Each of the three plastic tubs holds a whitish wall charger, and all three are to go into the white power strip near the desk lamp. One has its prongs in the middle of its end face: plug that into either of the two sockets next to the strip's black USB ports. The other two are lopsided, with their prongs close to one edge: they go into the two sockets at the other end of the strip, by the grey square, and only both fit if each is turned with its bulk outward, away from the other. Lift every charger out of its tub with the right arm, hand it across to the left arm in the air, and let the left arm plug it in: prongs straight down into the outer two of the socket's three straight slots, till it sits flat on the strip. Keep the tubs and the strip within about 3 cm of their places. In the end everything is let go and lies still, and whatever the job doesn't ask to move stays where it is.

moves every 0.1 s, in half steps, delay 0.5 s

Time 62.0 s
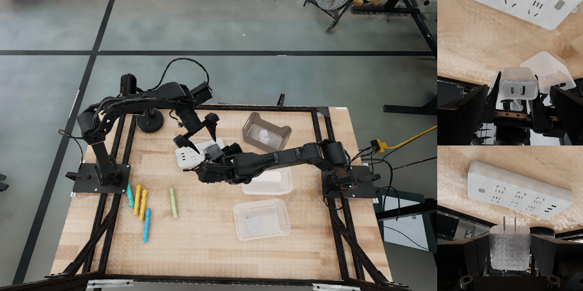C565 R495693331463566565418510443048 L492687335545574450577496563071

L504510494
L504510494
L502506498
L502504496
L504506496
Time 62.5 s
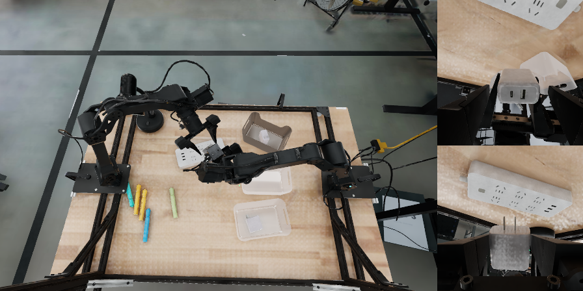C565 R495693331463566565418510443048 L493688334545574450577496563067

L502508496
L502504498
hold
L500500500500500500460
L500500500500500500460
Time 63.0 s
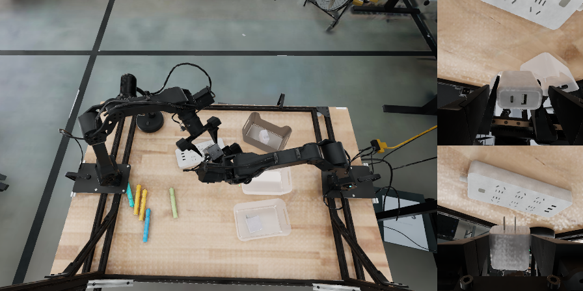C565 R495693331463566565418510443048 L494690333545574450577496563067

L500502500500500500460
L500500500500500500460
L500500500500500500460
L500500500500500500460
hold
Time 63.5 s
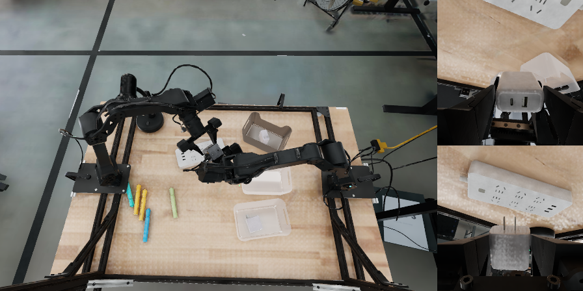C565 R495693331463566565418510443048 L494690333545574450577496563048

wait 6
R500500502500500500520
R500498500500500500520
R500500500500500500518
hold
hold
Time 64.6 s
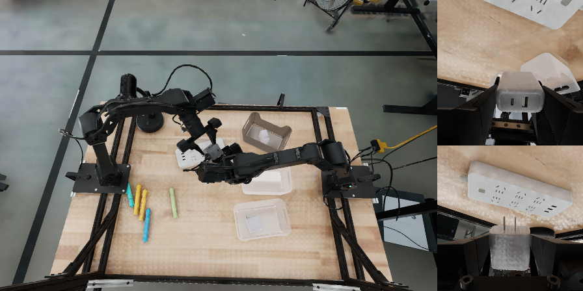C565 R495694331463566565418510443048 L494690333545574450577496563048

hold
hold
hold
hold
R502498498
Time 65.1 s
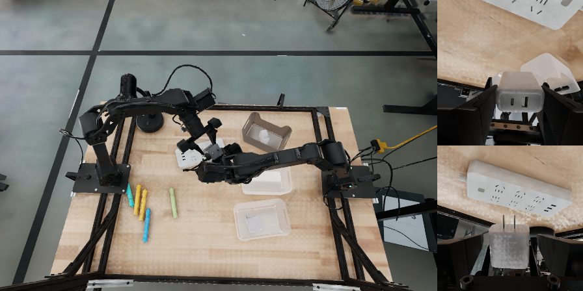C565 R495693331463566565418510443067 L494691333545574450577496563048

R504494496
R507488490
R509486487
R509482485 L496500502504502500490
R509482483 L494502502506502502490
R511482483 L490506505511506507490
R511484485 L484510505513508509490
R509482485 L479512506519512512490
R509482485 L475514508523512514490
R507490490 L483508507515510509490
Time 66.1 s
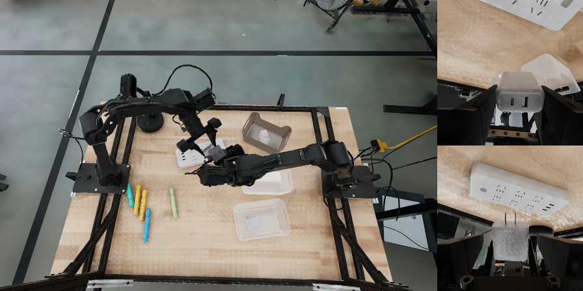C565 R497690328463566565418510443067 L493691333544575451578496563048

R502494494 L483510507515510507490
R502496496 L477512506519512512490
R502496496 L482510505515508509490
R500496498 L483510507515508509490
L481510509519510512490
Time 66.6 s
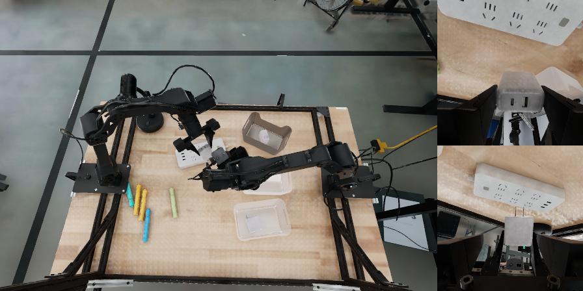C565 R499686324462566565418510443067 L488694335532586459584495554048

L481508507517508509490
L484508505513508507490
L483510507513508509490
L481510507517510511490
L490506503511506507490
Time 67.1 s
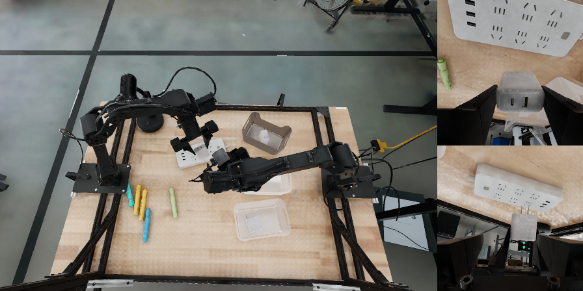C565 R500685323462566565418510443067 L484696336521593469589495546048

L492506503508506505490
L488504505510506505490
L486506505511506507490
L488508505511506507490
L490506503508504505490
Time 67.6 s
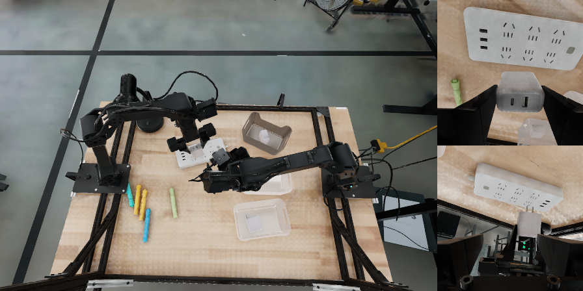C565 R500685323462566565418509443067 L480698337512597480592497539048

L492506503506504504490
L494506502506504504490
L494506502508504505490
L492508501506504504490
L492508503506504504490
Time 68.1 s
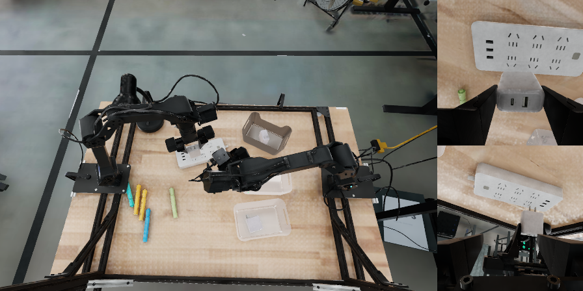C565 R500685323462566565418509443067 L477700338506599486594499534048

L494506504506502502490
L496506502506502502490
L496508500
L496508500504502502490
L496508502
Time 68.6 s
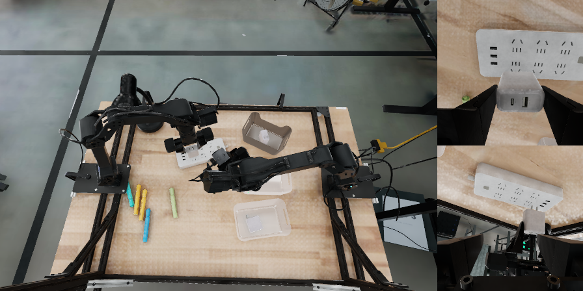C565 R500685324462566565418509443067 L475701339502600491595501531048

L498508502
L498508502
L500504502
hold
hold
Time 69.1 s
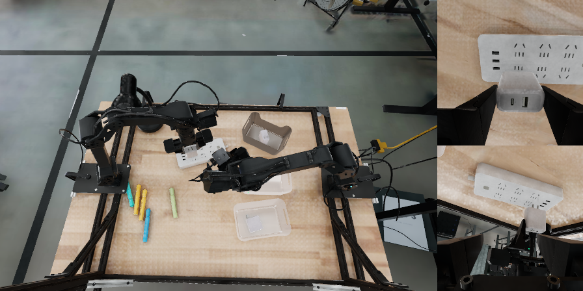C565 R500685324462566565418509443067 L474703339500600495596501530048

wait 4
L500504500
L502508500502502500490
L502510502
L502510502
L502510502502500502490
L502510502
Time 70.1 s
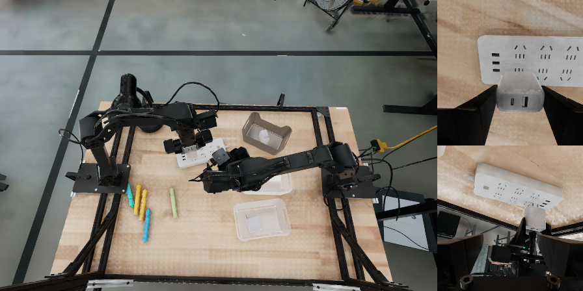C565 R500685324462566565418509443067 L474704339501600495595501530048

L502510502
L500508502502500500490
L500504500
hold
hold
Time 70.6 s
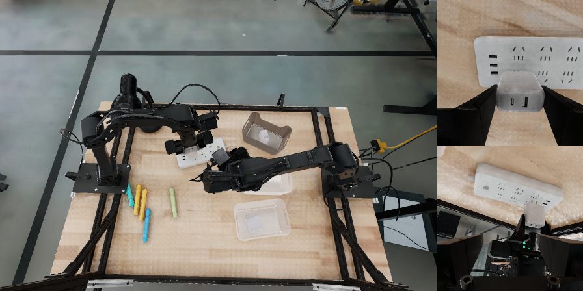C565 R500685324462566565418509443067 L474706340500600497596501528048

hold
hold
hold
hold
hold
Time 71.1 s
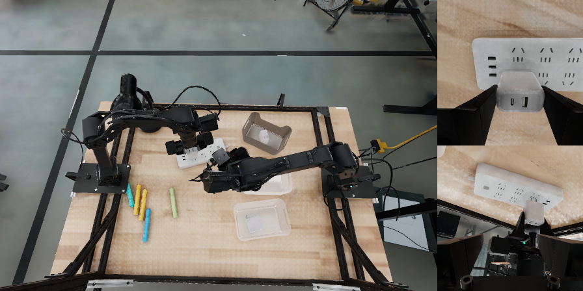C565 R500685324462566565418510443067 L475707340500600497596501528048

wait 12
L498502502
L500504504
L500508502
L500508500
L500510500
L502510500
L502506500
hold
hold
hold
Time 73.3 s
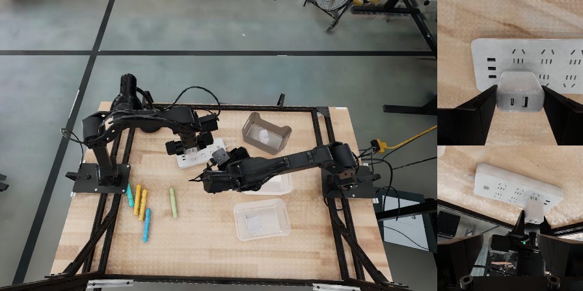C565 R500685324462566565418509443067 L474709340500600497596501529048

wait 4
R503504490496500500500
R511518467484500501500
R523532434468498499500
R540544405454500498500
R557550386444506494500
R576552376439510487500
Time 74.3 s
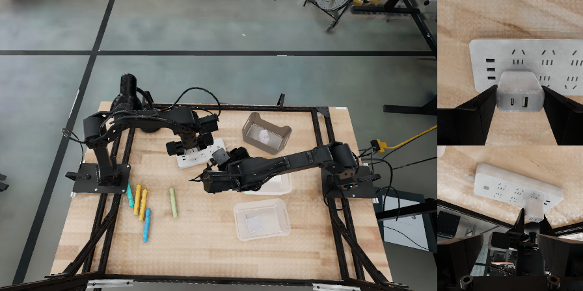C565 R500685323463566565418509443067 L475710340500600497596501529048

R592546373439516481500
R600536377442520477500
R603528390448522472500
R595518411458520473500
R575510436470518476500
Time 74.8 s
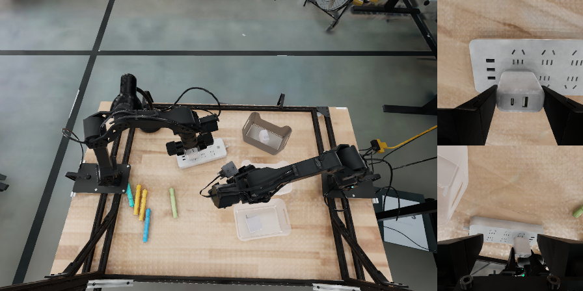C565 R512696300468588536415491448067 L475710340500600497596501529048

R547504462483510485500
R519500485492504493500
R504498496
hold
hold
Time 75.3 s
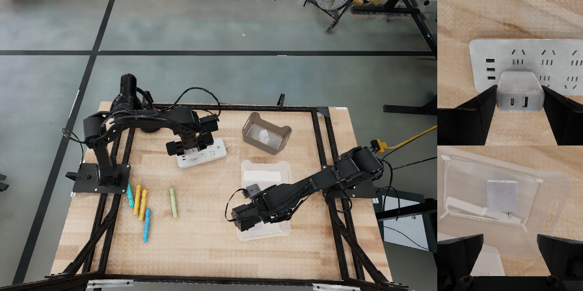C565 R535702275492600502405493469067 L475710340500600497596501529048

hold
R498504500 L500506498
R498510500 L498514498
R498520500500500500505 L500518502
R498526498500500500505 L500518502
R498530498500500500505 L498510500
R498530498 L498506500
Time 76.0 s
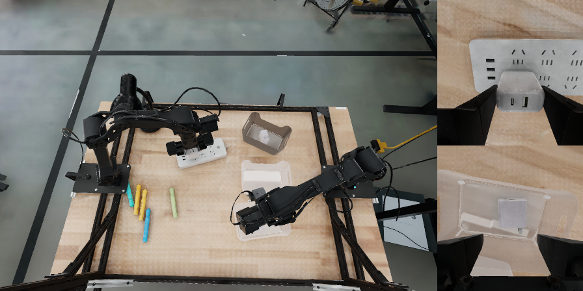C565 R537702273494600499405494471067 L475710340500600497596501529048

R500520500 L500504500
R500520500 L498504500
R500526500 L498504500
R500520500 L498504500
R500518500 L498502500500500502516
